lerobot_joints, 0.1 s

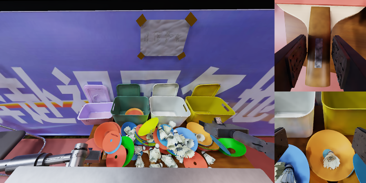R joints 59 -105 -68 -134 32 55 -9, 434 -443 267, 78 0 -63, -1 -100 -2, 78. L joints 76 80 -27 -117 -14 103 -84, 281 320 70, 10 24 -96, 6 -97 -24, 29. Torso joints 284. Base. Camera 78 0 793, 79 1 -61, 1 -100 -1
{"right_j1.pos": 59.4, "right_j2.pos": -105.1, "right_j3.pos": -67.9, "right_j4.pos": -133.8, "right_j5.pos": 31.9, "right_j6.pos": 54.5, "right_j7.pos": -9.3, "right_grip.pos": 100, "left_j1.pos": 76.3, "left_j2.pos": 80.1, "left_j3.pos": -27.2, "left_j4.pos": -117.0, "left_j5.pos": -13.9, "left_j6.pos": 102.6, "left_j7.pos": -84.3, "left_grip.pos": 37, "t1.pos": 284.0, "forward.pos": 0.0, "left.pos": 0.0, "turn_left.pos": 0.0}

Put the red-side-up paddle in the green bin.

{"right_j1.pos": 59.4, "right_j2.pos": -105.1, "right_j3.pos": -67.9, "right_j4.pos": -133.8, "right_j5.pos": 31.9, "right_j6.pos": 54.5, "right_j7.pos": -9.2, "right_grip.pos": 100, "left_j1.pos": 75.8, "left_j2.pos": 80.3, "left_j3.pos": -28.0, "left_j4.pos": -118.6, "left_j5.pos": -16.7, "left_j6.pos": 106.2, "left_j7.pos": -83.5, "left_grip.pos": 0, "t1.pos": 284.0, "forward.pos": 0.0, "left.pos": 0.0, "turn_left.pos": -0.3}
